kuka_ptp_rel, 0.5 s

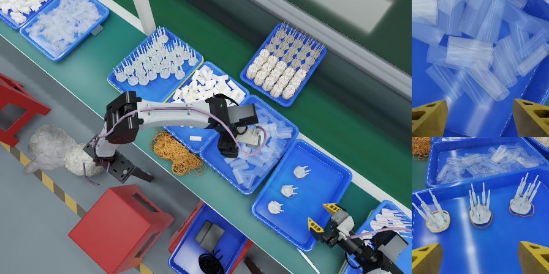R joints -8 91 49 -37 -63 -79, 292 -291 122, 21 87 -44, 97 -22 1, 62. L joints -43 121 99 -53 15 16, 314 51 92, 1 -37 -93, -88 -45 17, 55. Camera 92 3 947, 21 16 -96, 62 -78 0

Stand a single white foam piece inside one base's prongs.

R: PTP_REL {A1 0.07, A2 0.06, A3 0.11, A4 -0.16, A5 0.09, A6 -0.37}
R: GRIP(62.5)
L: PTP_REL {A1 3.93, A2 -2.57, A3 -5.88, A4 -8.26, A5 -2.44, A6 3.46}
L: GRIP(54.5)
